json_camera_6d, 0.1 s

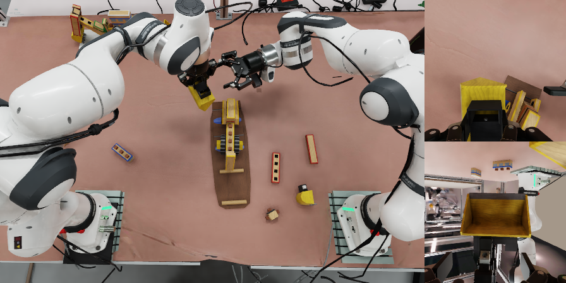R 21 -236 929, -91 39 -13, 41 87 -27, 88. L -47 -211 921, 1 29 96, 89 -43 12, 41. Camera 1057, -3 -31 -95
{"right": {"position": [0.021, -0.236, 0.929], "rotation": [-0.006, 0.296, 0.955, 0.413, 0.871, -0.267], "gripper": 0.088}, "left": {"position": [-0.047, -0.211, 0.921], "rotation": [-0.447, -0.855, 0.263, 0.894, -0.432, 0.117], "gripper": 0.041}}

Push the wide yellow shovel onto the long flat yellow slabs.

{"right": {"position": [0.024, -0.229, 0.924], "rotation": [-0.007, 0.291, 0.957, 0.426, 0.866, -0.261], "gripper": 0.088}, "left": {"position": [-0.043, -0.200, 0.930], "rotation": [-0.546, -0.780, 0.306, 0.837, -0.527, 0.149], "gripper": 0.002}}
